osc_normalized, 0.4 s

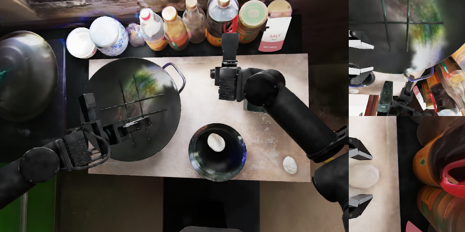R 475 -50 37, 34 -3 -94, -3 -100 2, 65. L 294 210 163, 32 -63 -71, 12 -71 69, 35. Camera 280 12 871, 5 14 -99, 1 -99 -14

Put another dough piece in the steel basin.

[-0.005, 0.003, -0.050, -0.001, 0.003, -0.003, -0.14, 0.000, 0.000, 0.000, 0.000, 0.000, 0.000, 0.34]
